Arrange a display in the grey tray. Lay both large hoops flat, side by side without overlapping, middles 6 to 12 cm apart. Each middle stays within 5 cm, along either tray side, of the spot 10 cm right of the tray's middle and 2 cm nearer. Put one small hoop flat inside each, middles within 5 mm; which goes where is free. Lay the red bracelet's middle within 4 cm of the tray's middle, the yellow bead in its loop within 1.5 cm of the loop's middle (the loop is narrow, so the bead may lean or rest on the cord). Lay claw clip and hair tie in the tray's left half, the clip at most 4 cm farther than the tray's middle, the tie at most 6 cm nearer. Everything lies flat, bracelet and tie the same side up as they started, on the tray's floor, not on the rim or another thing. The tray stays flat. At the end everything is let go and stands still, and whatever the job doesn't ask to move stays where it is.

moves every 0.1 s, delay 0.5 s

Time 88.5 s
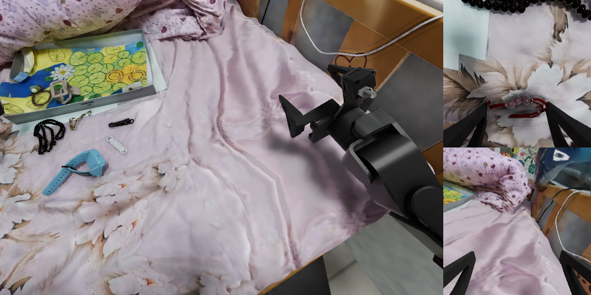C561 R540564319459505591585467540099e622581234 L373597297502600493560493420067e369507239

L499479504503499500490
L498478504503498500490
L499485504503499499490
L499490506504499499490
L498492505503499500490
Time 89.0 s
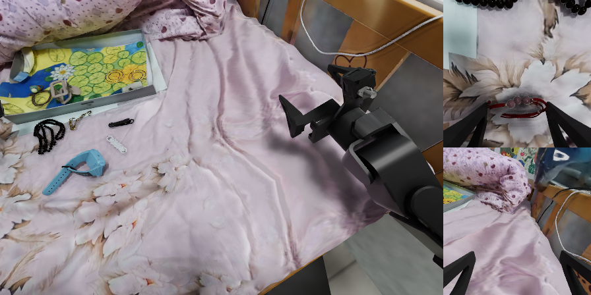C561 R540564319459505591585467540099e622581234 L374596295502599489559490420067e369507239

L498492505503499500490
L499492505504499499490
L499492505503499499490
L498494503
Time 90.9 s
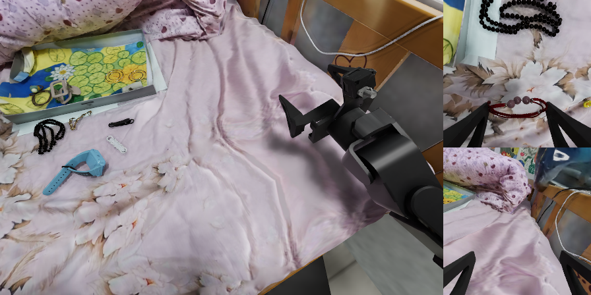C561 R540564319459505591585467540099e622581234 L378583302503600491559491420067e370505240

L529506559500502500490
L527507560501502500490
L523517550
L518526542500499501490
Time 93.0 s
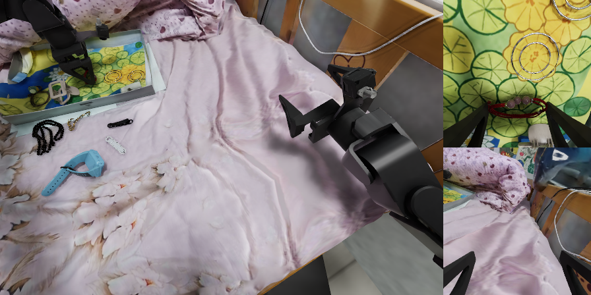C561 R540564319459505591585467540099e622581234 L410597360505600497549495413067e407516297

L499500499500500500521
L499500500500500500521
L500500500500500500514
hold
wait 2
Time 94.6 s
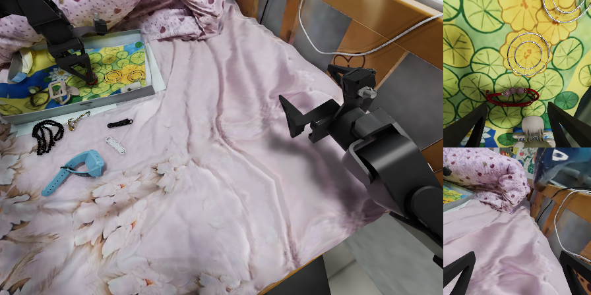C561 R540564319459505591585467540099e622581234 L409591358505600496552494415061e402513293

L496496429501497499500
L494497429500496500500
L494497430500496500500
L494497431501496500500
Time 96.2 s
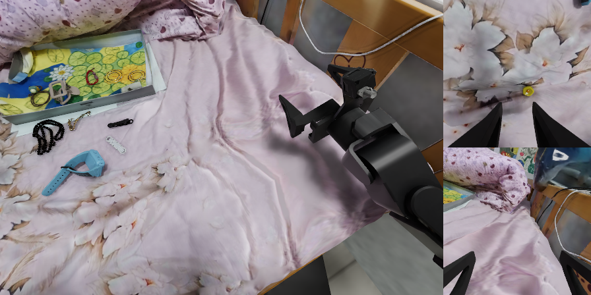C561 R540564319459505591585467541099e622581234 L385586264498600503579504439035e372509192

L503502500
L502502500
L502502499
L502501500
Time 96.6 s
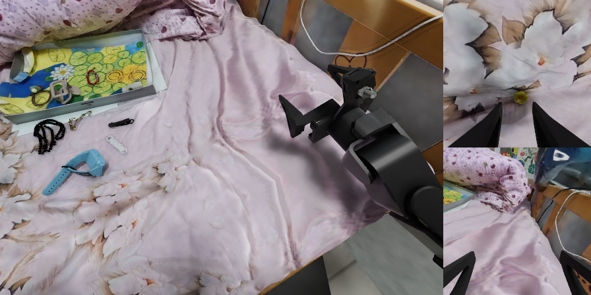C561 R540564319459505591585467540099e622581234 L385592260499600502579502439035e372507193

hold
hold
hold
hold
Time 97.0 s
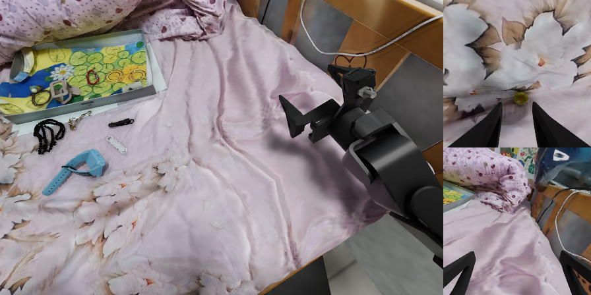C561 R540564319459505591585467540099e622581234 L386593261499600501579502439035e372507193

L501501501
L503502501
L504502502
L506502502
L505503502
L504504501e498494507
L502505500e498493508
L501505498
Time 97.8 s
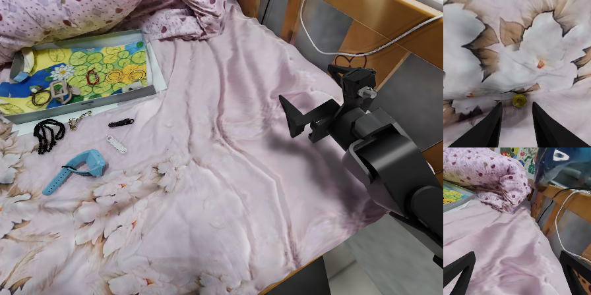C561 R540564319459505591585467540099e622581234 L386593261499600501579501439035e372507194

L500500500
hold
L500499500
L500498499
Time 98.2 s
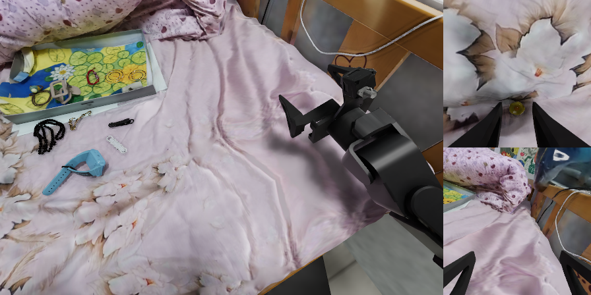C561 R540564319459505591585467540099e622581234 L387595261500600501580501440035e371507196

hold
L500501499
L500502499
L500501499500500500476
L500500500500500500476
L499500500500499500488
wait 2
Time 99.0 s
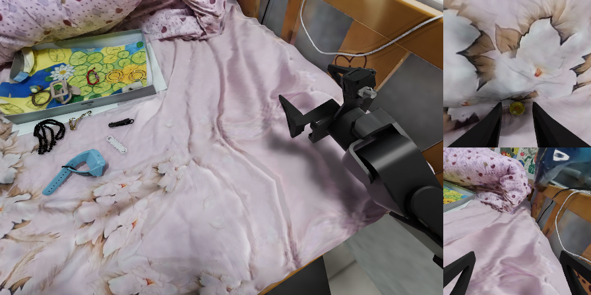C561 R540564319459505591585467540099e622581234 L387595261499600501579501439035e371506197

hold
L500497500500500500506
L500494499
L500489499
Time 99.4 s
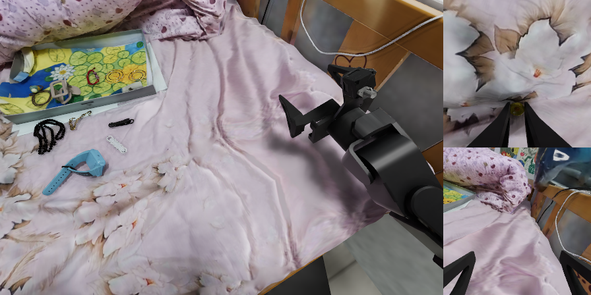C561 R540564319459505591585467540099e622581234 L388595261500600501579501439016e371506197

L500482501
L500481501
L500482500
L501489500
L501494500
L501497499
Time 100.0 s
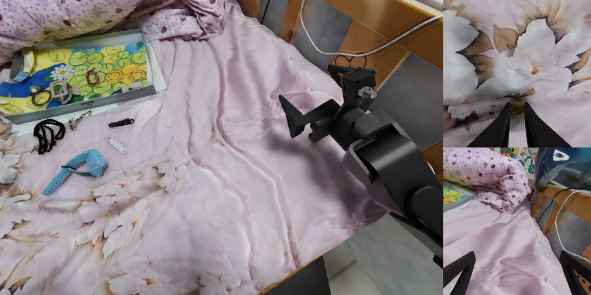C561 R540564319459505591585467540099e622581234 L388593261500600500579500439016e371506196

L500497499
L500497500
L500497500
L501498500
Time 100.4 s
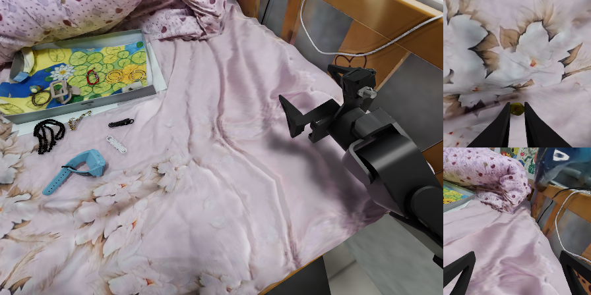C561 R540564319459505591585467540099e622581234 L387588261500600500579500439016e372505194

hold
hold
hold
hold
L500492503
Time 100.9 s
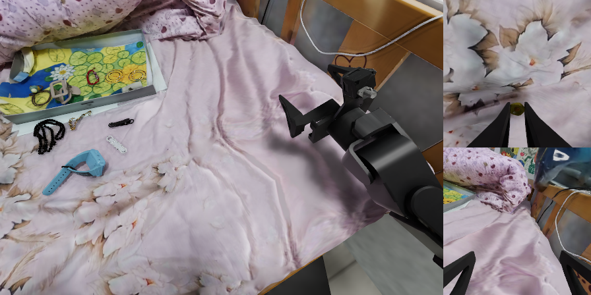C561 R540564319459505591585467540099e622581234 L387588261500600500579500439016e372505193

L501485506
L504484525501503501500
L508488541501506501500
L512493562502509500500
L510497569502507500500
L507500570501506502500
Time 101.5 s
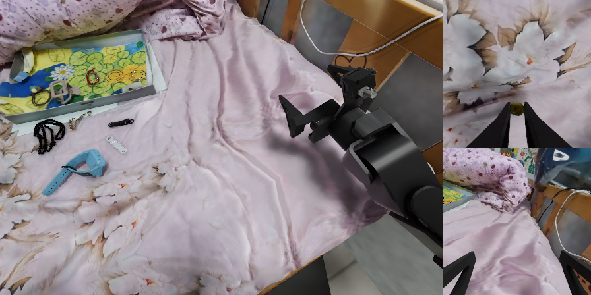C561 R540564319459505591585467540099e622581234 L388587260500600500580499439016e373505192

L507499570501506502500
L508498571501506501500
L506498570501506501500
L506499570501506501500
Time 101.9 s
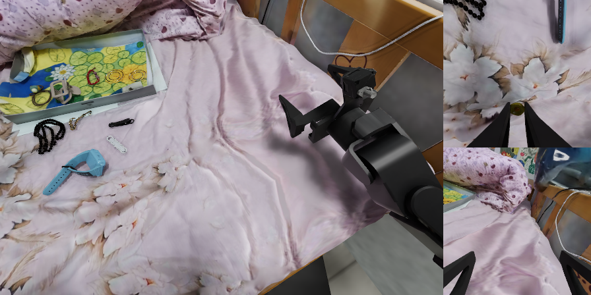C561 R540564319459505591585467540099e622581234 L393582276501600500574499432016e369506208

L507498571501505501500
L507498572501504501500
L507497573502504501500
L506497573501504501500
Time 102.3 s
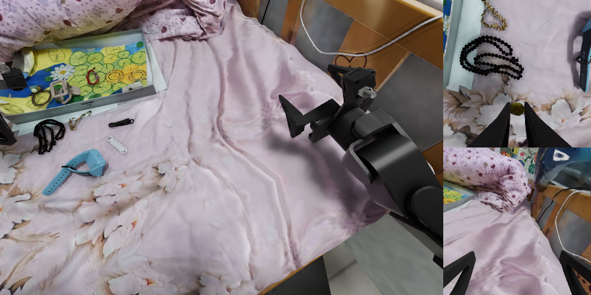C561 R540564319459505591585467540099e622581234 L399582302501600500566499425016e369507235

L506497572501503501500
L504504566502502502500
L502512557501501502500
L496526536
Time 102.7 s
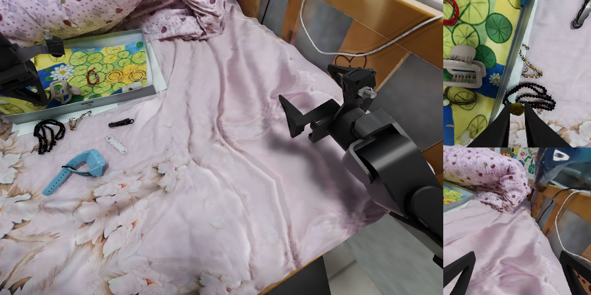C561 R540564319459505591585467540099e622581234 L404583327500600499556499417016e377507261

L493537521499497502500
L493532506499498501500
L493523502499497502500
L498511502
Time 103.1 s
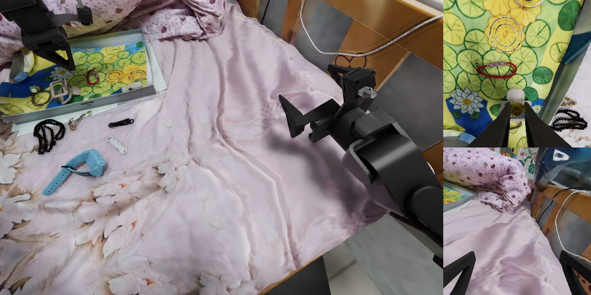C561 R540564319459505591585467540099e622581234 L410581350501600501548500412016e391508282

L501507502
L501505501
L501505501
L501505501
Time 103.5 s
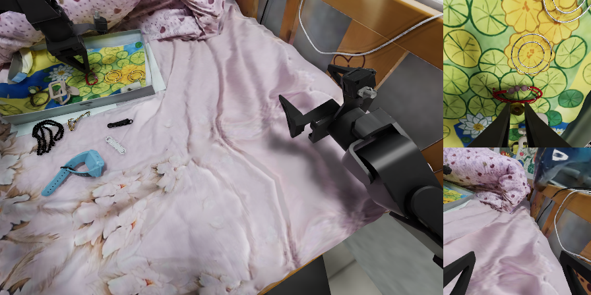C561 R540564319459505591585467540099e622581234 L410592360501600500547500412016e402514293

L500505501
L501504500
L500502500
hold
hold
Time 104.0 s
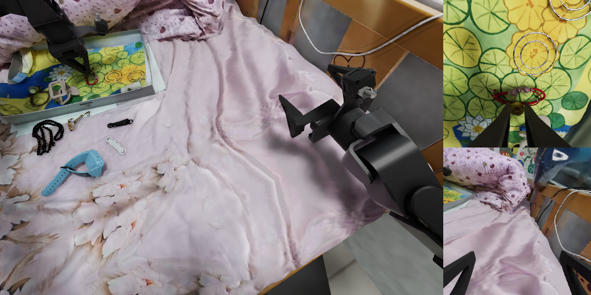C561 R540564319459505591585467540099e622581234 L409593360500600501548500412016e402515294

L500503498
L499505496
L500507496
L501508496
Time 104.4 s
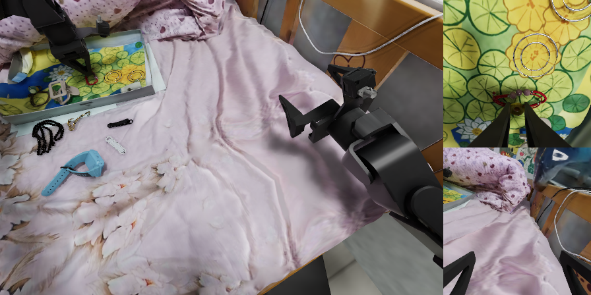C561 R540564319459505591585467540099e622581234 L409594360500600500548500412016e403515294

L501507497
L501505497
L500502498500500500514
L500501498500500500509
L501500498
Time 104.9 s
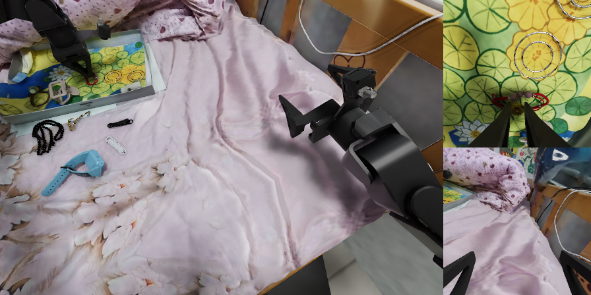C561 R540564319459505591585467540099e622581234 L409596360499600500549501413016e403516294

L501501498
L501501498
L500500498
L502498498
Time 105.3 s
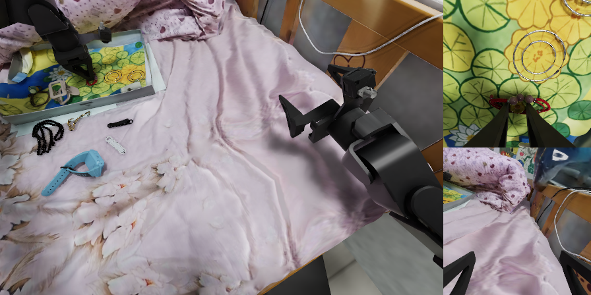C561 R540564319459505591585467540099e622581234 L409598360499600500549501413023e403517294

L501496499
L499489500
L498481500
L499464500501500499540
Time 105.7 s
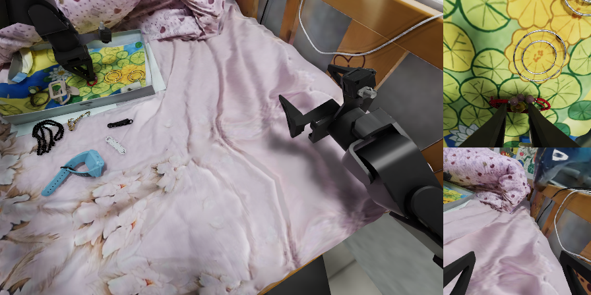C561 R540564319459505591585467540099e622581234 L409598360499600500549501413025e403517294

L501448502502500499540
L509443500503504500540
L518446493503508500540
L523458489502509499528
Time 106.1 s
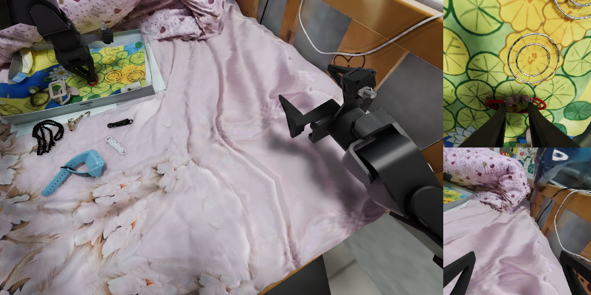C561 R540564319459505591585467540099e622581234 L410597359499600499548499413025e402516294

L522467488501508499512
L515479490501505500500e499477494
L509485493501504501500e502477496
L500489495
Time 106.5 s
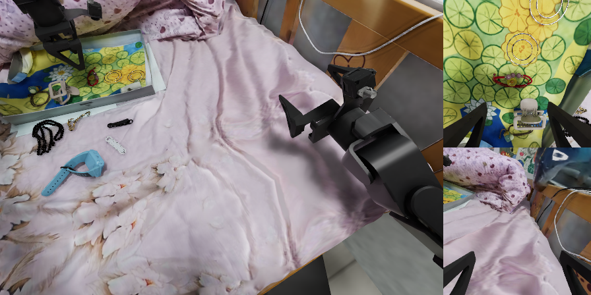C561 R540564319459505591585467540099e622581234 L412580358500600499546499411079e399508290

L500494499
L499496500
L499496500
L499496500
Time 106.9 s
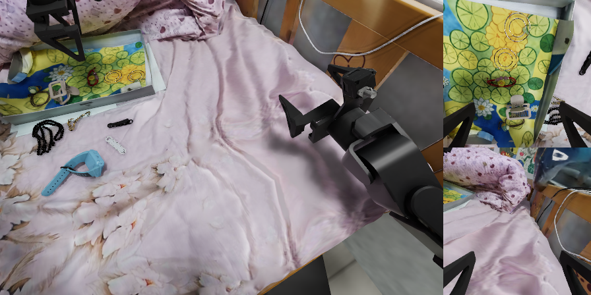C561 R540564319459505591585467540099e622581234 L420570354501600501538500408099e396501287

L499496500
L499496500
L499497500
hold
hold
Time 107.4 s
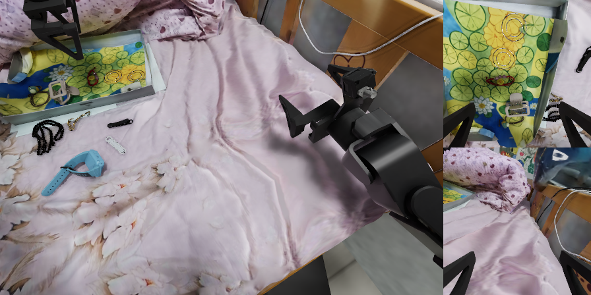C561 R540564319459505591585467540099e622581234 L421569353500600500537500407099e397499287

hold
hold
hold
hold
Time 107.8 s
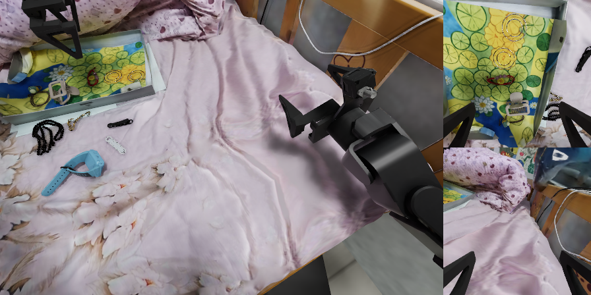C561 R540564319459505591585467540099e622581234 L421568353500600501537501407099e397498286

hold
hold
hold
hold
hold
